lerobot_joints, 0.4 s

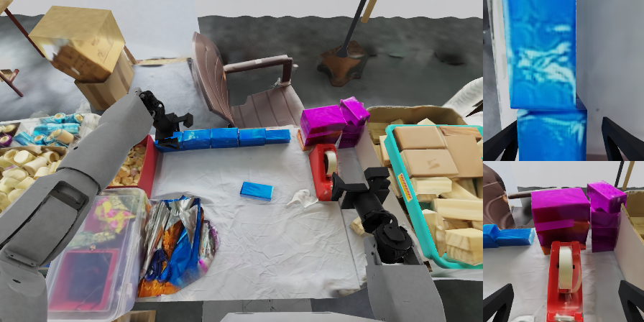R joints 30 -4 -3 125 -4 -25 1, 451 -242 203, 94 2 -35, 2 -100 0, 89. L joints 42 35 -48 -54 -19 9 72, 681 307 56, 1 -26 -97, -100 -8 1, 71. Torso joints -241. Base. Head 0 60. Camera 161 61 802, 49 0 -87, -1 -100 -1
{"right_j1.pos": 30.2, "right_j2.pos": -3.9, "right_j3.pos": -2.5, "right_j4.pos": 125.3, "right_j5.pos": -4.4, "right_j6.pos": -25.5, "right_j7.pos": 1.2, "right_grip.pos": 99, "left_j1.pos": 41.9, "left_j2.pos": 34.6, "left_j3.pos": -48.1, "left_j4.pos": -53.7, "left_j5.pos": -18.5, "left_j6.pos": 9.4, "left_j7.pos": 72.3, "left_grip.pos": 79, "t1.pos": -241.0, "forward.pos": 0.0, "left.pos": 0.0, "turn_left.pos": 0.0, "pan.pos": 0.0, "tilt.pos": 60.5}

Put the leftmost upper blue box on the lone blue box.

{"right_j1.pos": 30.2, "right_j2.pos": -3.9, "right_j3.pos": -2.5, "right_j4.pos": 125.3, "right_j5.pos": -4.4, "right_j6.pos": -25.5, "right_j7.pos": 1.2, "right_grip.pos": 99, "left_j1.pos": 41.9, "left_j2.pos": 34.0, "left_j3.pos": -48.1, "left_j4.pos": -52.5, "left_j5.pos": -18.7, "left_j6.pos": 8.7, "left_j7.pos": 71.6, "left_grip.pos": 44, "t1.pos": -241.0, "forward.pos": -0.1, "left.pos": 0.0, "turn_left.pos": 0.0, "pan.pos": 0.0, "tilt.pos": 60.5}
